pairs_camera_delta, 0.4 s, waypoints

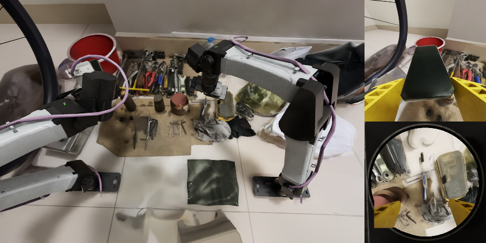R 109 -117 616, 10 22 97, 95 26 -15, 93. L -311 -131 508, -49 -58 65, 86 -45 24, 81. Camera 613, -1 -46 -89

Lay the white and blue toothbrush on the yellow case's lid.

R: position x=+0 y=-1 z=-1 rotation rx=+0.3 ry=+0.0 rz=+0.1 grip=+1 | L: position x=-56 y=+33 z=+18 rotation rx=+0.9 ry=-8.0 rz=-13.5 grip=-41
